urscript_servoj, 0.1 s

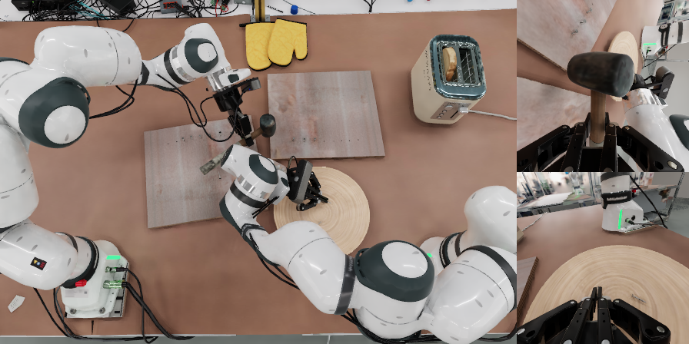R joints 121 73 -65 -99 37 75 144, 181 -180 48, -22 -80 -55, -95 30 -6, 6. L joints -24 36 -14 -99 -39 103 39, 346 52 133, -71 -38 -60, -48 -37 80, 26. Camera -97 -4 1034, 36 3 -93, -1 -100 -3
servoj([2.1081, 1.2743, -1.1420, -1.7308, 0.6420, 1.3054, 2.5079]) # right
rq_move(238) # right
servoj([-0.4226, 0.6310, -0.2424, -1.7210, -0.6740, 1.8004, 0.6805]) # left
rq_move(182) # left

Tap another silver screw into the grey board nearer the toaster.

servoj([2.2635, 1.1964, -1.2577, -1.9303, 0.6569, 1.4182, 2.4326]) # right
rq_move(255) # right
rq_move(254) # left
